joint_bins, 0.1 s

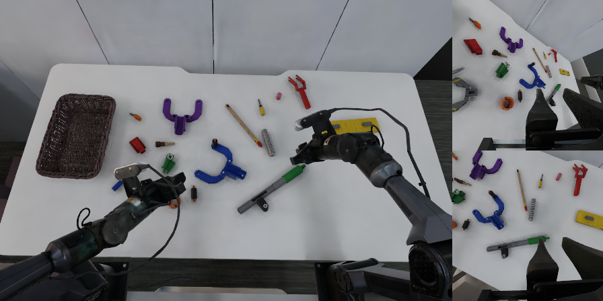R joints 10 83 -51 6 36 -19, 325 -231 174, 38 18 -91, 42 -91 0, 39. L joints -45 62 -17 -57 -11 4, 230 128 194, 68 -45 -58, -2 -80 60, 44. Camera -9 15 903, 41 -3 -91, -1 -100 3

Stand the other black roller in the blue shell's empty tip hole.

128 128 128 128 128 128 103 98 151 125 107 101 134 112
